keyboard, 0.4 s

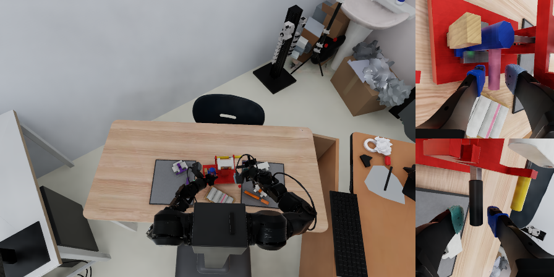R 161 1139 450, -32 71 63, -20 -70 69, 25. L 1 1177 408, 57 64 52, 73 -68 3, 23. Camera 1246, -2 88 47, 100 2 0

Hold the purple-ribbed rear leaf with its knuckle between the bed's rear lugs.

R> d7 r15 s11 L> a13 r12 s8
